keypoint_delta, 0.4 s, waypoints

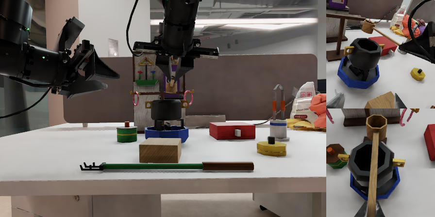R 24 -58 474, -6 63 78, 99 12 -2, 7. L -116 -48 424, 74 14 66, 67 -32 -67, 50. Camera 118, 0 3 100, 100 2 0

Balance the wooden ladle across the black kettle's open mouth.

R483521520519491508504486509 L491499499501525497491505506
